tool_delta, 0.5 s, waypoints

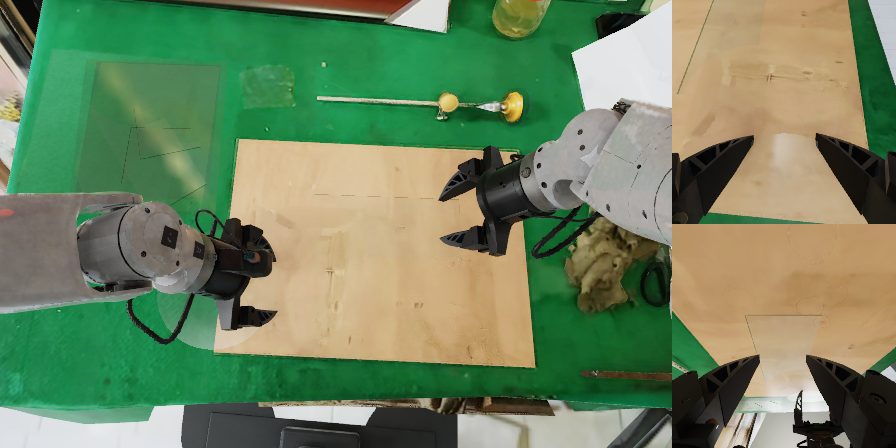R 159 685 241, -50 86 2, -4 0 -100, 60. L -100 734 149, 46 89 2, 3 0 -100, 85. Camera 750, 0 95 32, 100 0 0

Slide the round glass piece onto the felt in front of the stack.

R500500500500500500501 L494509497496500508501
